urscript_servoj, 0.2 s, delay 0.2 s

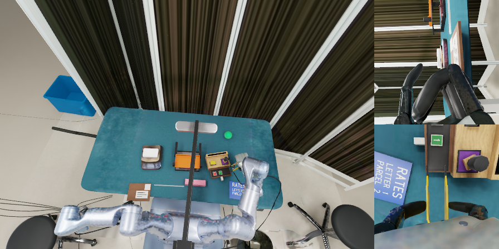R joints 83 -67 -47 -113 -31 75 -8, 407 -323 128, -2 8 -100, 97 26 0, 33, tips -10 93 119, -24 122 145, -25 78 85, -39 80 71, -56 81 63. L joints 4 -62 -5 -78 -21 -40 -3, 125 348 54, 89 -45 -1, 0 4 -100, 47, tips 35 87 128, 54 129 142, 40 78 77, 54 79 64, 69 81 54. Camera -84 1 1346, 54 3 -84, 8 -100 2
servoj([1.4451, -1.1700, -0.8229, -1.9783, -0.5334, 1.3043, -0.1459]) # right
rq_move(173) # right
set_thumb([-0.010, 0.093, 0.119]) # right
set_index([-0.024, 0.122, 0.145]) # right
set_middle([-0.025, 0.078, 0.085]) # right
set_ring([-0.039, 0.080, 0.071]) # right
set_little([-0.056, 0.081, 0.063]) # right
servoj([0.0681, -1.0757, -0.0884, -1.3693, -0.3626, -0.7028, -0.0553]) # left
rq_move(140) # left
set_thumb([0.035, 0.087, 0.128]) # left
set_index([0.054, 0.129, 0.142]) # left
set_middle([0.040, 0.078, 0.077]) # left
set_ring([0.054, 0.079, 0.064]) # left
set_little([0.069, 0.081, 0.054]) # left

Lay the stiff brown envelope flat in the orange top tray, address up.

rq_move(179) # right
servoj([0.0482, -1.3073, -0.0627, -1.0900, -0.3560, -0.7805, -0.0943]) # left
rq_move(148) # left
set_thumb([0.035, 0.086, 0.129]) # left
set_index([0.054, 0.130, 0.142]) # left
